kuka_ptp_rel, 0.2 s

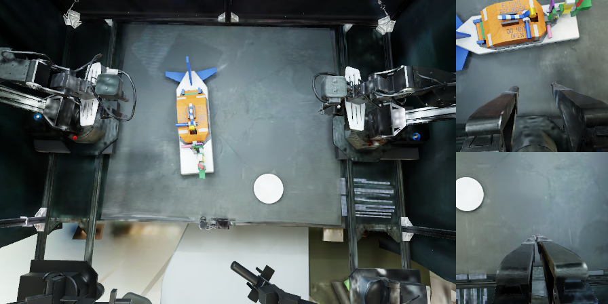R joints -1 -50 41 0 69 1, -2 -263 255, -1 48 -88, 100 0 -1, 0. L joints -7 -49 40 4 70 -7, -6 267 256, 0 -49 -87, -100 1 0, 37. Camera -248 -16 963, 18 0 -98, 3 -100 0

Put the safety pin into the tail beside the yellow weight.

R: GRIP(40.0)
L: GRIP(38.6)
